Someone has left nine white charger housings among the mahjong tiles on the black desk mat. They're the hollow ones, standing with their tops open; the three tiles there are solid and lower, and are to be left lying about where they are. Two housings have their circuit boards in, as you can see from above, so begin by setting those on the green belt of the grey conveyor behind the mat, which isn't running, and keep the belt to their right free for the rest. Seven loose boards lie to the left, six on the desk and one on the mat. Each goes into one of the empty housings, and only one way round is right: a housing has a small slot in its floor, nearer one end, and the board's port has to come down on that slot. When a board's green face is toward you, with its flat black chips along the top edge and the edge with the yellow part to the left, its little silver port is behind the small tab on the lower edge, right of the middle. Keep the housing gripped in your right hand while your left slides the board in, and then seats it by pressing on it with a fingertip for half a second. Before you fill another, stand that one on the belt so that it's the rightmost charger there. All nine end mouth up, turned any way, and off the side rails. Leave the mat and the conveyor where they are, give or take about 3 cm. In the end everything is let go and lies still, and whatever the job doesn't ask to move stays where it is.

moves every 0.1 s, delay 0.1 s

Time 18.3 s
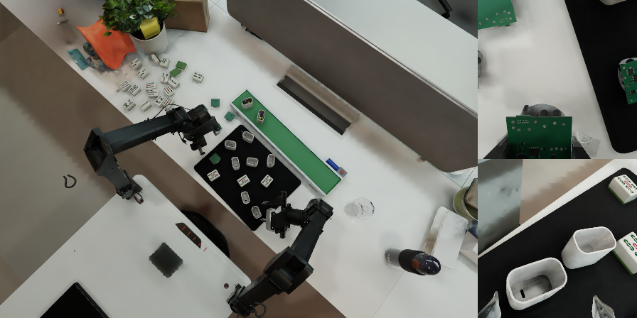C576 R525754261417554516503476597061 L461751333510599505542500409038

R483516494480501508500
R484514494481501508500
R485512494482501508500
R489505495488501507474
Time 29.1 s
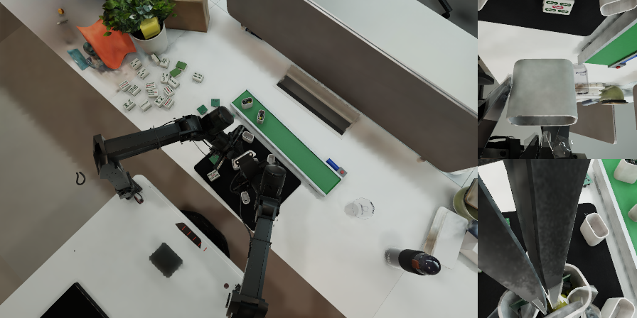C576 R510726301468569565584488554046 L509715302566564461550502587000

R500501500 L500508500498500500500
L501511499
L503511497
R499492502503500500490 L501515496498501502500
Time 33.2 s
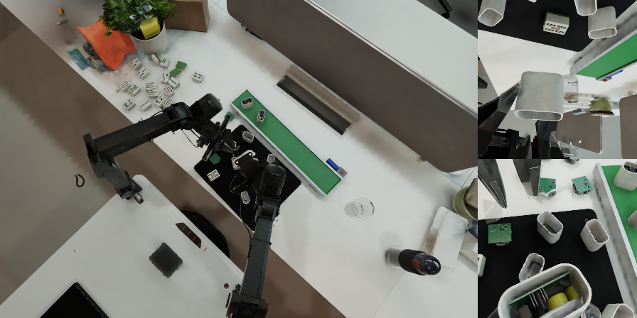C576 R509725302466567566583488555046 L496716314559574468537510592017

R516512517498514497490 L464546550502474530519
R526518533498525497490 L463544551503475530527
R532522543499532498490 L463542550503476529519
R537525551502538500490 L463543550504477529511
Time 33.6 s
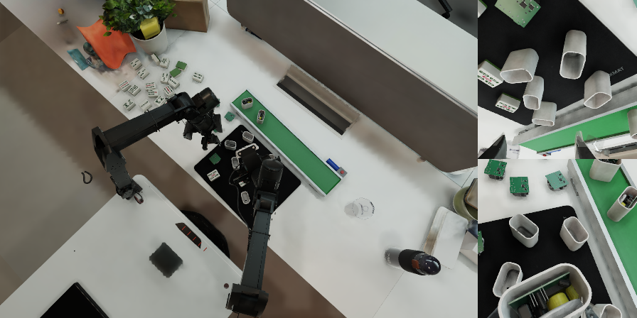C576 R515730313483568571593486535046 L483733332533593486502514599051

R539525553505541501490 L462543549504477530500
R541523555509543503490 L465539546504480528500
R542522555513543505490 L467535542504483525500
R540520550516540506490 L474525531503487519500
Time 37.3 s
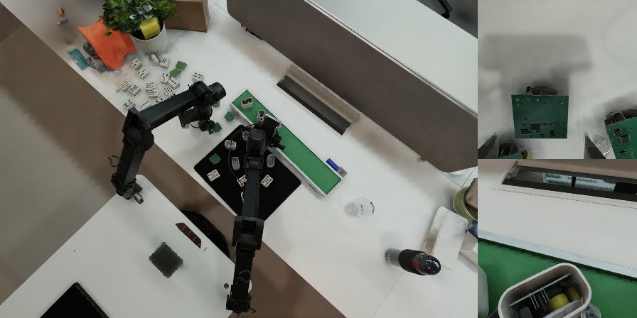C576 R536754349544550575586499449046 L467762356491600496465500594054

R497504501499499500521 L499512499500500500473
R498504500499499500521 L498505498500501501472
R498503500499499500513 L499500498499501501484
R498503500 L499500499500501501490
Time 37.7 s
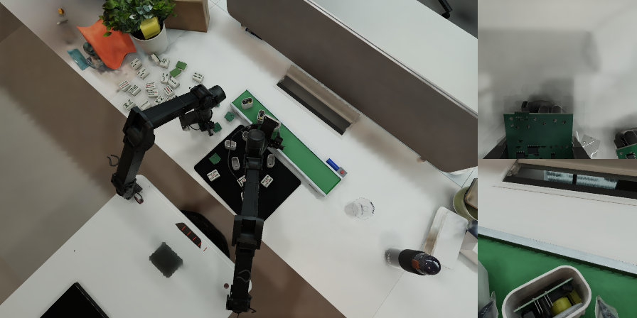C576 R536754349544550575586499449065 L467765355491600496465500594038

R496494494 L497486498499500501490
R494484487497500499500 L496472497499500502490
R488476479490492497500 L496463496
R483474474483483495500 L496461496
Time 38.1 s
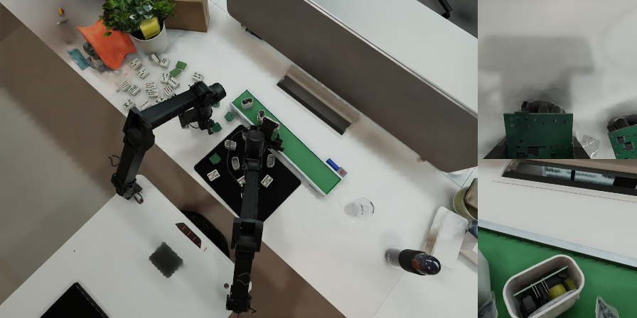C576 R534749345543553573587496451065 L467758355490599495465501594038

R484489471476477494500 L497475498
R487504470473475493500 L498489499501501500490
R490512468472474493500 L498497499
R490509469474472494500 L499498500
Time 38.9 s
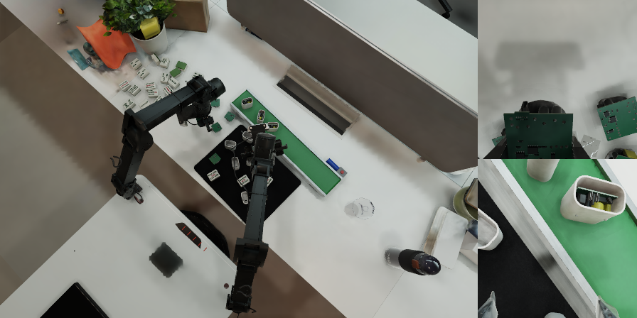C576 R527746323509586550595477523065 L467753355490599495465501594038

R486509465482467507500 L499496500
R485512462482466509500 L499496500
R483511458485464514500 L499496500
R481510455488463518500 L499496500
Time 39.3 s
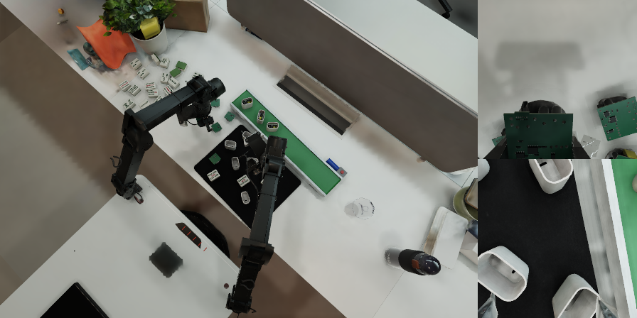C576 R524747311484594531579493561065 L467753355490599495465501594038

R480509451493461524500 L499496499
R478507447497460529500 L499496499
R477505447505465533500 L499497500
R477504448510470535500 L499498500
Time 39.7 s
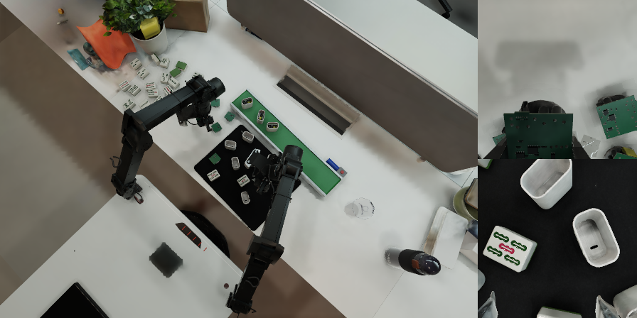C576 R520750292445583512542515589065 L467752355490599496465501594038

R480499456515479533500 L499498500
R481493461518486530500
R484492470518492525500 L499498499
R487492477516496520500
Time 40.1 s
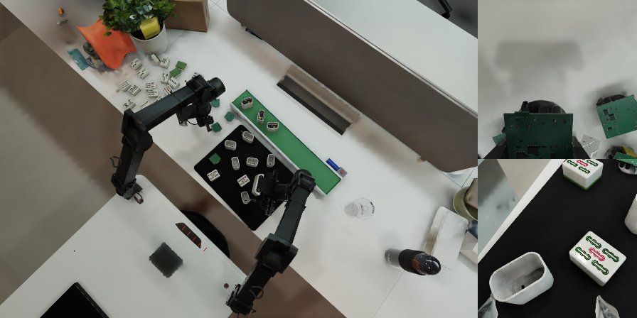C576 R516752277419557511519508598065 L467752355490599496465501594038

R491494488510499512500
R495495495504500506500 L499499500
R496494499501500504500 L499499500
R496494499500501504500
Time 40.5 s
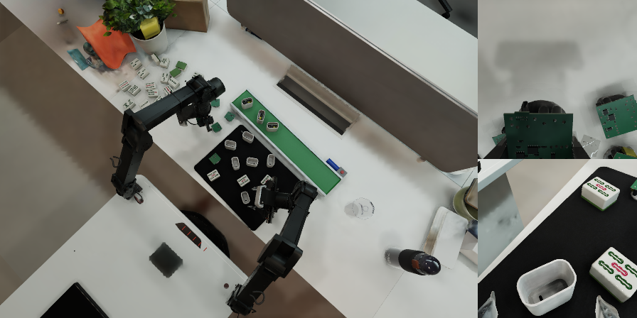C576 R515752274415550514516500599065 L467752355490599496465500594038

R496494499499501504500
R496495499498501504500 L499499500
R496494499499501504500
R495495498498501504500
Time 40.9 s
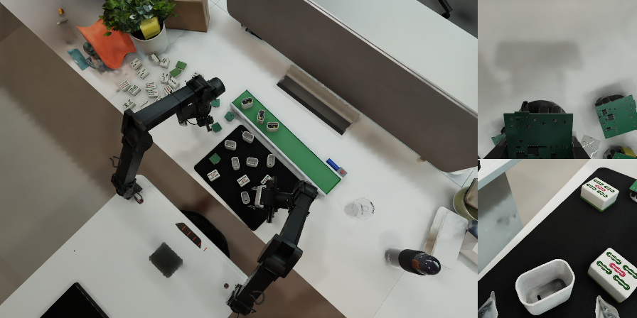C576 R515752274415550514516499599065 L466752355490599496465500594038

R495495498498501504500
R495495498498502504500
R495495498498501504500
R496495499499501504500
R496495499498501504500
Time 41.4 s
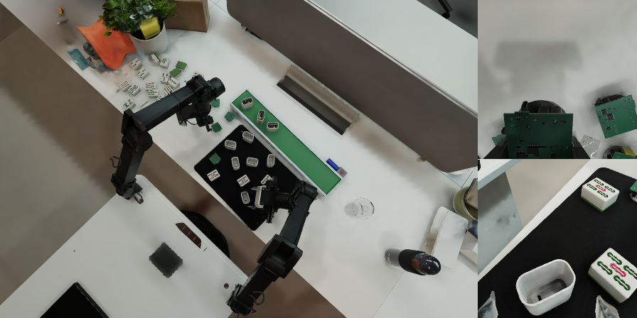C576 R515752274415551514516499599065 L466752355490599496466500594038

R495495498498501505500
R495495498498501505500
R495496498498501505500
R495496498498502504500
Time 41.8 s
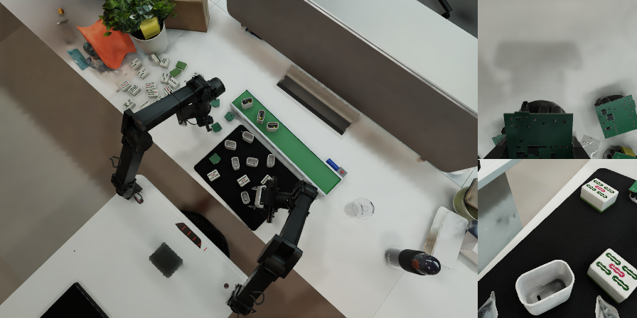C576 R515752274415550514516499599065 L466752355490599496466500594037

R495496498498502504500
R496495499498501504500
R496494499498501504500
R496495499498501505500
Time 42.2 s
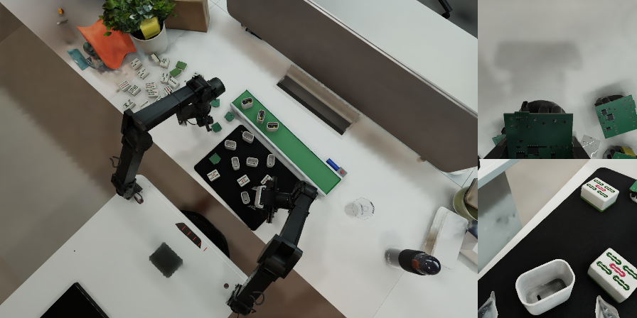C576 R515752274415551514516498599065 L466752355490599496466500594037

R495496498497501505500
R495496498497501505500
R495496498497502505500
R495497498498502505500
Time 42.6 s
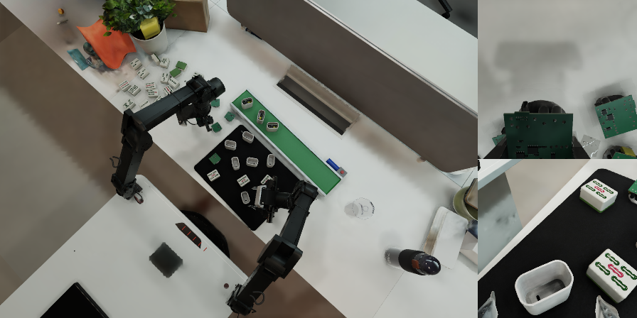C576 R515752274415551514516499599065 L466752355490599496466500594037

R495497498498501505500
R496496499498501504500
R492502501498502505500
R488509502499503505500
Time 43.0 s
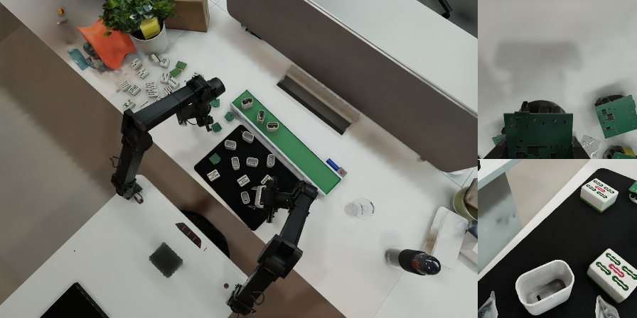C576 R515752274415550514516499599065 L466752355490599496466500594037

R485514503499502505500
R485515503499502505500
R485514502499502505500
R485515501498502505500
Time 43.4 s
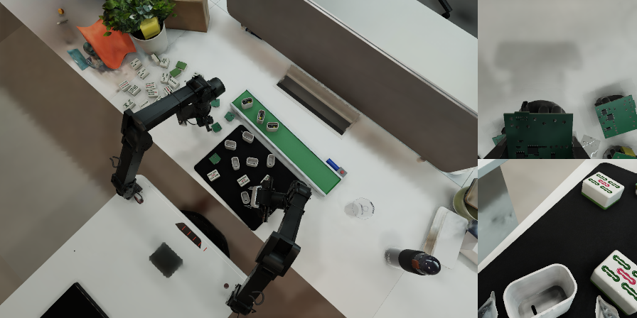C576 R511759275415550515516498599065 L466752355490599496466500594037

R489508500497501504469
R493502497497501504469
R496499496497501504483 L506494494499501493490
R496498497497501504489 L513489488498502486490
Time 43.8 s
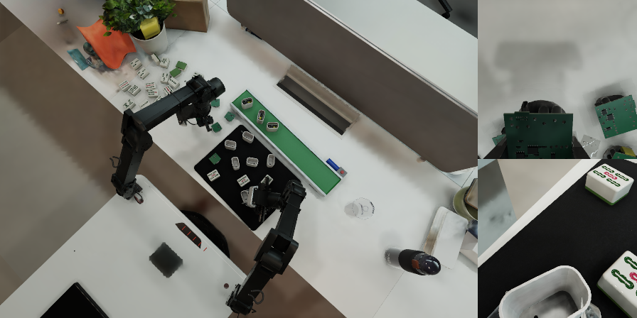C576 R509762275415550515516498599046 L466751355491600496466501594037

R496487496496501503489 L524478479498503475490
R496475495494501502489 L530472473498505468490
R497466506493508495490 L534466468497508463490
R498463518493515489490 L537464467497510461490
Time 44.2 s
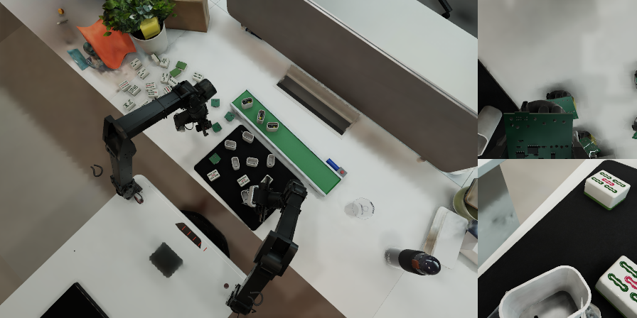C576 R509755276417554516519500598046 L473741344525597493474514595037

R498467524494520489490 L537464467496513462490
R499475522493523492490 L537463467497515462490
R499480520494525495490 L535463467497516463490
R499480519497525497490 L534462467498518464490
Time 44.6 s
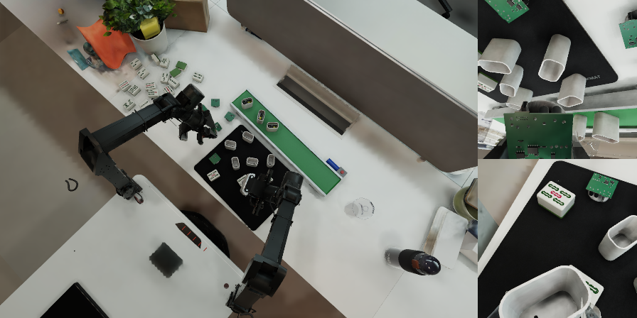C576 R509744285434567533544499590046 L484729331563576481498525597037

R498480519500524501490 L532462468498519466490
R499481519502523503490 L529462469499519468490
R499482518504522505490 L526463470499519470490
R499482517505521506490 L525464470499520471490
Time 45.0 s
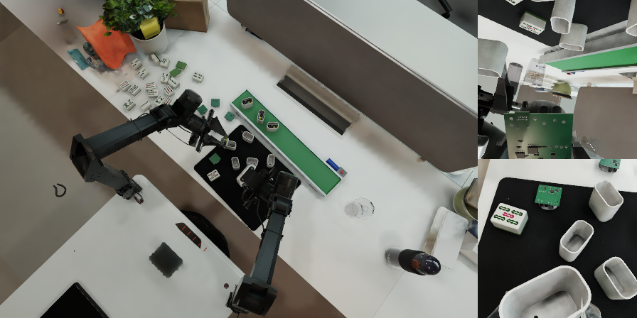C576 R509737292448566553568495573046 L494717319580548464529522593037

R499482517506519508490 L523465470500521472490
R499482516507518509490 L522466470501522474490
R498483515508517511490 L523475471501519478490
R498482515509516512490 L524482471501517481490
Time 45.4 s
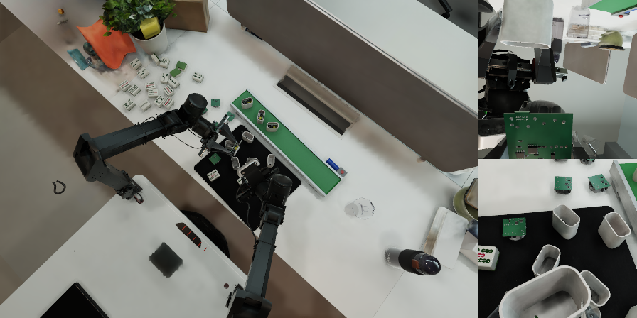C576 R509731298458557571584496554046 L502707308580523445555509583037

R498483514509513512490 L525493478502509488490
R499484513509512512490 L525504484502502495490
R497491507505506508490 L516504493501500498490
R496496502502500504490 L506500497
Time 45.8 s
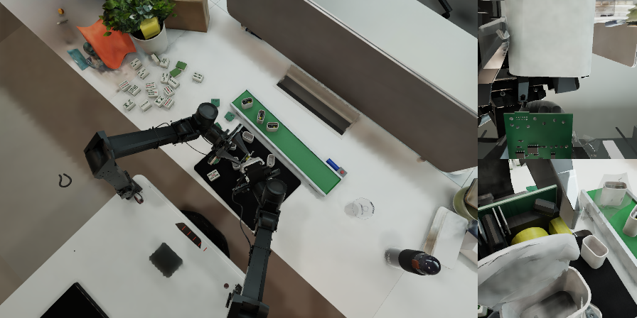C576 R509726303464544582592502540046 L510709300577519439561503579037

R496500499 L502496500500501497490
R496500499 L501496501500501497490
R496501499 L501496500
R496501498 L501497500
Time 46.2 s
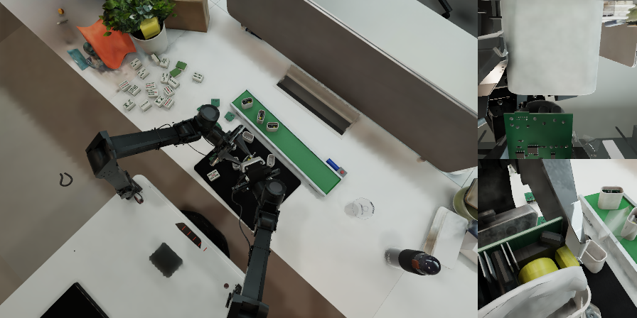C576 R509726303463544582592503540046 L510708301578518439561503579037

R496501498 L501497500
R496501499 L501497500
R496500499 L501497500
R496500499 L501497500
R496500499
R496500499
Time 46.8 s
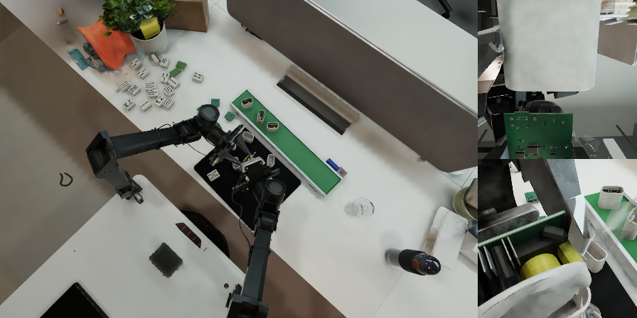C576 R509726303463544582592503540046 L510708301577517439562502579037

R496500499
R497501499
R498501499
hold
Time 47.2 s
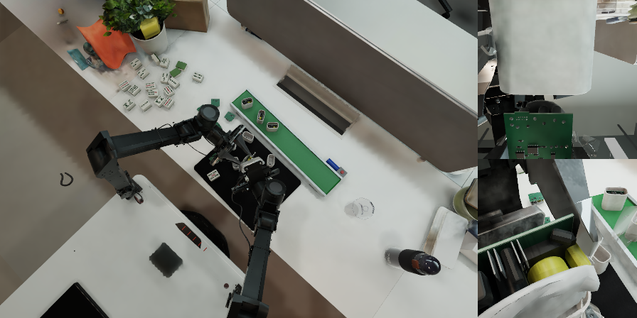C576 R508726303462544581591503541046 L510707301577517439562502579037

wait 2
R500501500 L501504502
L502508504500499501490
L502510503
L501511501
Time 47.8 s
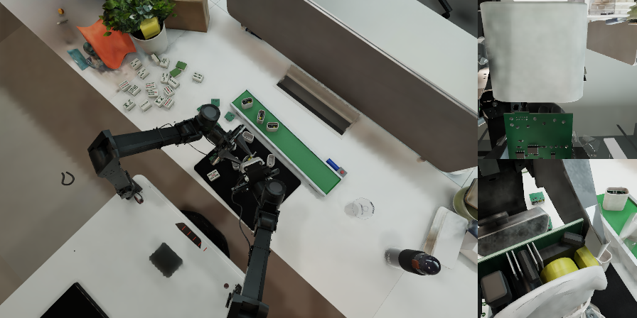C576 R508726302461544581591504541046 L511709301577517439562503579038

L499512501
L498513502
L498513503
L498514502
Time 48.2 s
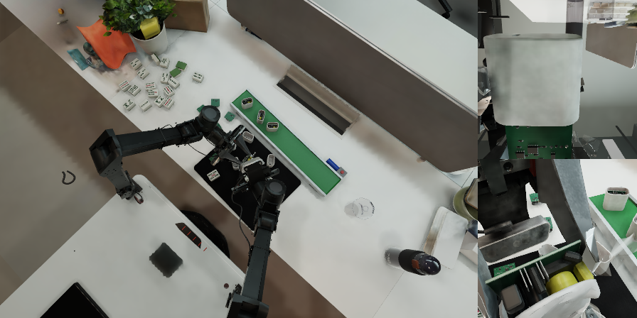C576 R508726302461544581591504541046 L510713302578517439561503579038

L498510500
L499504499
L499501499
hold
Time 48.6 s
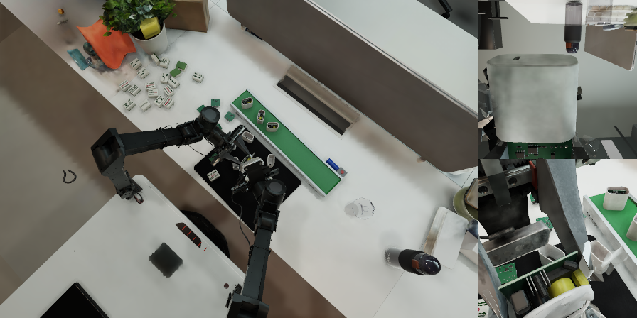C576 R508726302461544581591504541046 L510715302578517439561503579038

hold
L499502499
L499502499
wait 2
L499501499500500500514
L499500500500500500514
L500500500500500500509
hold
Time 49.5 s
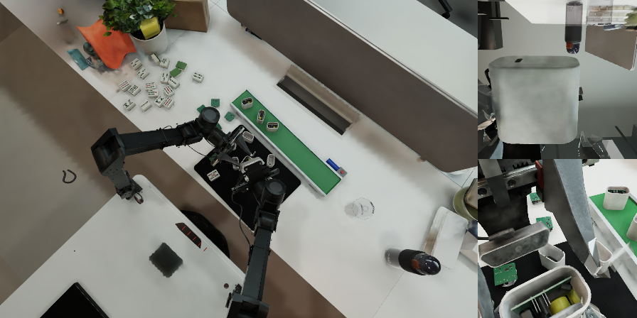C576 R508726302461544581591504541046 L510716302578517439561503579049

R501500500499501499490 L500498501502499502500
R502502499498501497490 L501495502503498504500
R503502499497500496490 L500494502505497506460
R503502499496499495490 L500494501506497507460
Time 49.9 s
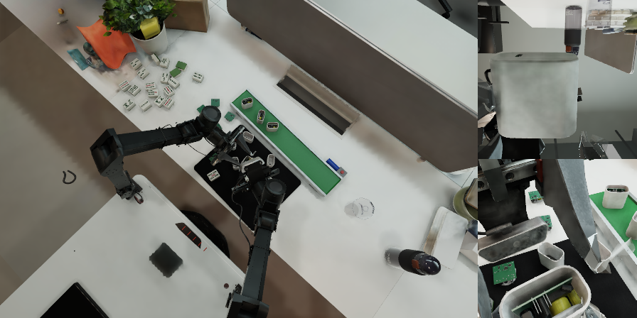C576 R508726302462546580591503541046 L510714303578521441560502580036

R502502499496499494490 L499497500506497509465
R502503498496499494490 L498499500507496510484
R502504497495498493490 L497501501508496511500
R503503498494498492490 L497502501509496512500
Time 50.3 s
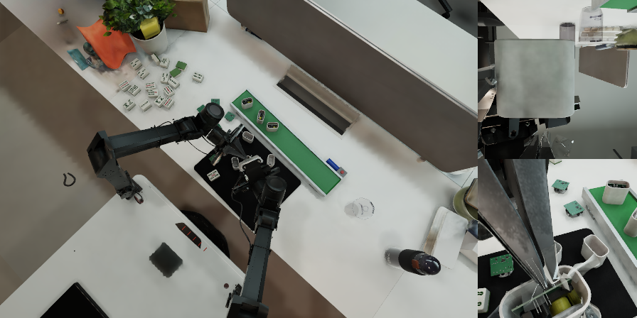C576 R509726302463551578590498544046 L510713303577535446557502582000

R503503497494498491490 L496504501509496514500
R502504497493497491490 L496506500510496516500
R502504497493497491490 L496508500510495517500
R502504496493497491490 L496512501509495518500
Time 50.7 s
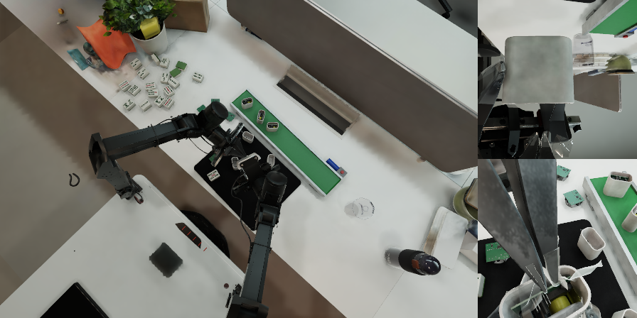C576 R510725302466560573587492548046 L510712303572553455554500584000

R502504496493497491490 L496513501509495518500
R502504496493497491490 L496512501508496516500
R501503497496498495490 L497508500504497510500
R499501498 L498504500501499505500
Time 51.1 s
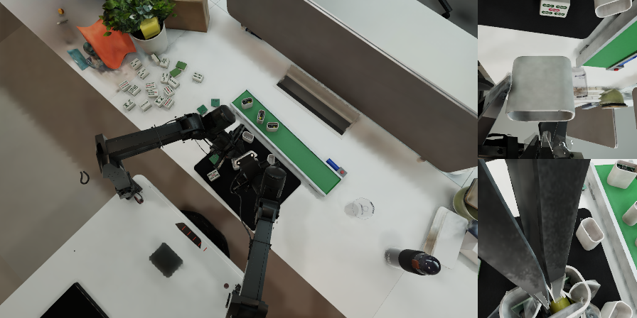C576 R510726301468566568584487552046 L510715302563568463550501587000

L499502500
L498501500
R501502499 L498502500
R501502499 L498502500
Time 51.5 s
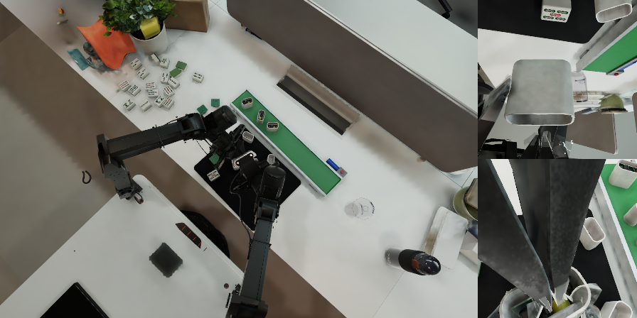C576 R510725301468567567584487552046 L510715303563568463550501587000

L498502500
L498502500
L498502500
L498502500
L498502500
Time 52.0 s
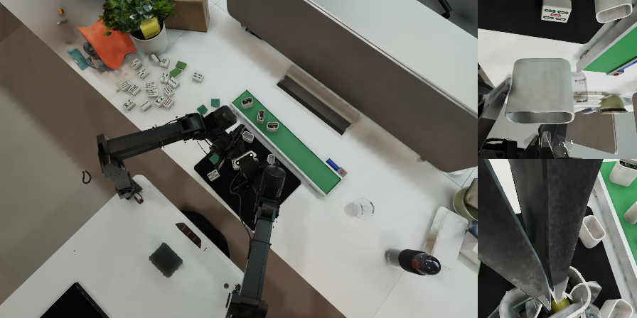C576 R510726301469567567584487552046 L510715302563568463550501587000

L499502500
L499501500
hold
hold
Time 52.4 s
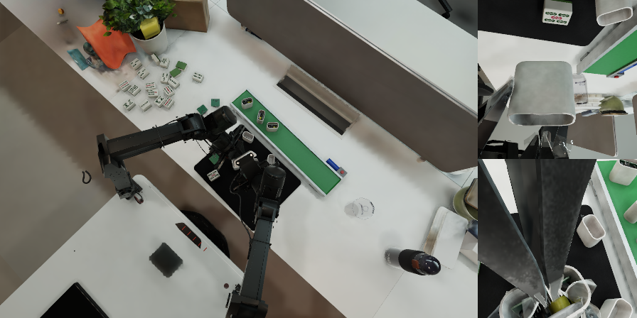C576 R510726301469567567584487552046 L510715302562569463550502587000

L501504500
L503508499
L504511498
L505512497
R499492502503499500490 L502516498499500503500
R498484504505499500490 L500519499499500506500
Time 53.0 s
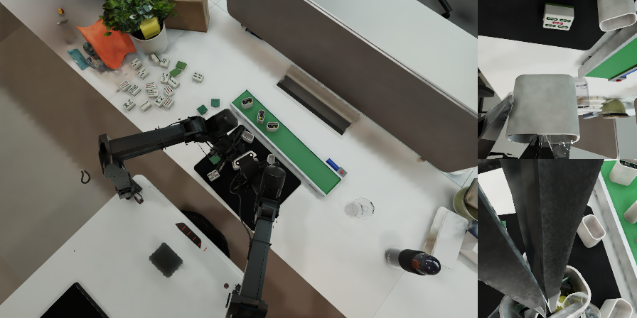C576 R510726301469568567584487552046 L511719301561569462551502586000

R497485504505499500490 L498515500499500505500
R496485505506498501490 L497513501500499504500
R495484505507497501490 L496511501500499504500
R495483505507497501490 L496511501500499505500
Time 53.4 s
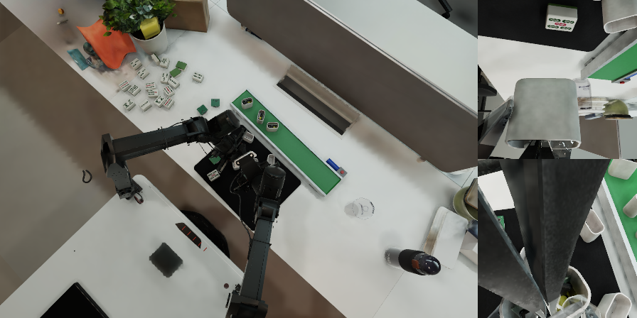C576 R511727301471569566585487551046 L511720301561569461551503586000

R494483506507497502490 L496511501500499505500
R495483506507497502490 L496511501500499505500
R495483506507497502490 L496511501500499504500
R494483506507497502490 L496511501500499504500
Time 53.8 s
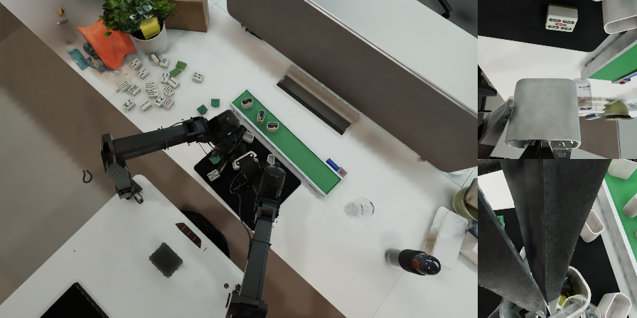C576 R511727301471569566585487551046 L511720301561569461551503586000

R496491503504498502490 L497503502501499502500
R497499501501499502490 L498495503501499499500
R497498502502498502490 L498496502
R497497502502498502490 L499497501
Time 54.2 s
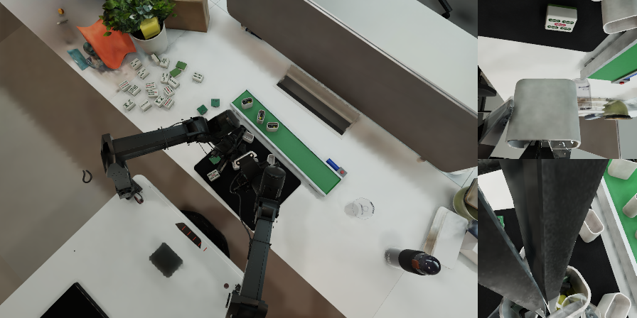C576 R510726301470568566585487552046 L511719301561569462551503586000

R497498501 L499499501
R498498501
R498498501
R498498501
R499498501
R499498501
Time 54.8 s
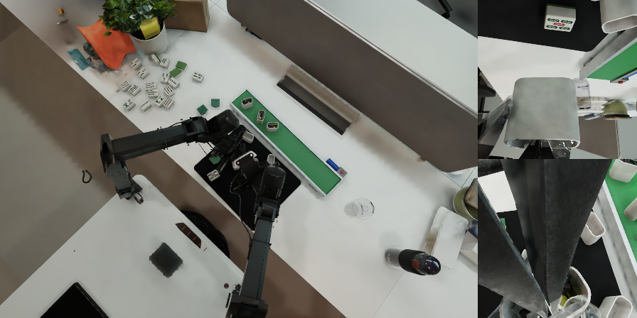C576 R510726301470568566585487552046 L511719301561569462551503586000

R498498501
R498498501
R499498501
R499498501
R498498501
R499499501
hold
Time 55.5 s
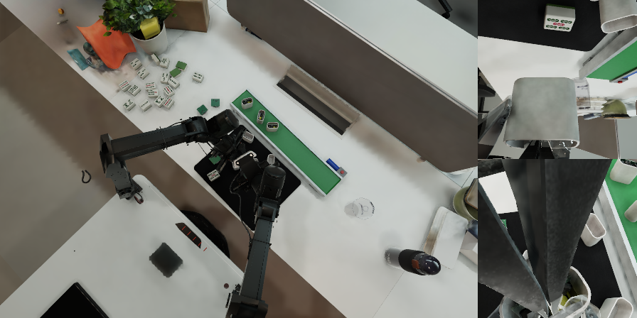C576 R510726301469568567584487552046 L511719301561569462551502586000

hold
L494489502
L488478503499501501500
L477477516499497505514
L469484526499493509508
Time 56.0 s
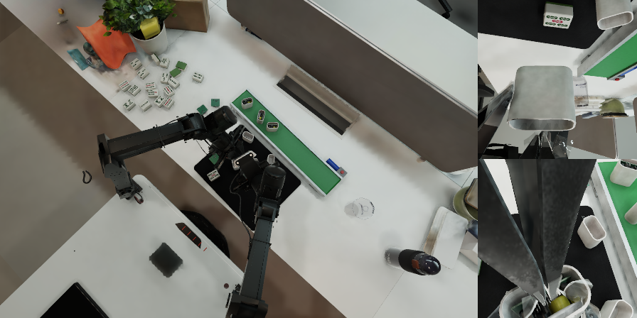C576 R510726301468567567584487553046 L507713304561570463549503587004

L467515539496481521521
L470540546493471530517
R507503507500506499490 L471555551492465535531
R515506515500513498490 L470559553493463536522
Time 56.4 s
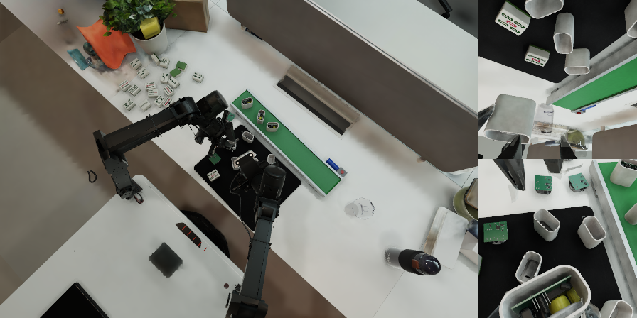C576 R510726302469567568585487552046 L496723322546586476516518597034

R528514527501524498490 L470555554495464535520
R535518535502531499490 L470554553496464535511
R542519542505536501490 L470551549497467533505
R545519544507539503490 L470546543498469530500
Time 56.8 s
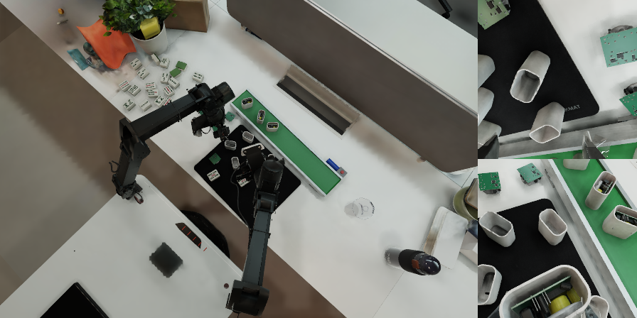C576 R521734314494567574597486521046 L487743344514598487465517592054

R547517546512541504490 L476534531499477523500
R546516545515542505490 L480524520499483518500
R543513542517539506490 L489512507499492510500
R541511538519536506490 L496505499498497504500
